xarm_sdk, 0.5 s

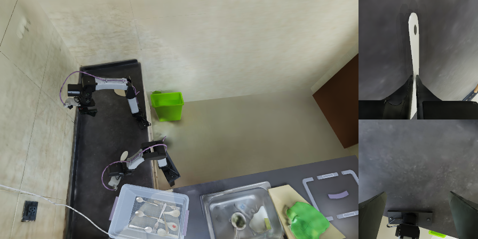R 282 -268 295, 48 2 -88, 3 -100 -1, 87. L 293 72 24, 39 -41 -82, 53 -63 56, 4. Camera 81 564 1363, -23 -40 -89, -87 49 0
right.set_servo_cartesian([282.1, -268.3, 295.3, -179.1, -28.6, 1.0])
right.set_gripper_position(850)
left.set_servo_cartesian([293.4, 72.0, 24.0, 145.6, -1.6, 41.4])
left.set_gripper_position(37)

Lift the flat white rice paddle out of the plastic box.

right.set_servo_cartesian([282.2, -268.2, 295.5, -179.1, -28.6, 1.0])
left.set_servo_cartesian([284.2, 71.9, 15.4, 146.2, -1.3, 40.4])
left.set_gripper_position(0)
